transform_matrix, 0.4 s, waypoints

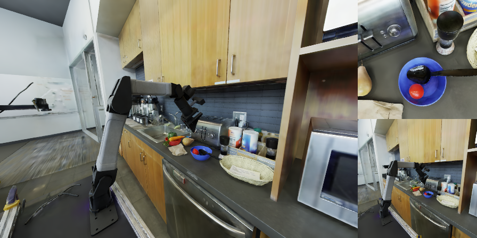R 462 8 211, 61 -9 -79, -31 -94 -14, 58. Camera 10 -450 397, 61 77 -19, 78 -63 -3
matrix: 0.730 -0.315 0.606 0.462 -0.332 -0.939 -0.087 0.008 0.597 -0.138 -0.790 0.211; gripper: 0.058

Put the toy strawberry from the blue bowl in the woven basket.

matrix: 0.760 -0.511 0.402 0.491 -0.516 -0.850 -0.105 0.014 0.396 -0.128 -0.910 0.156; gripper: 0.059
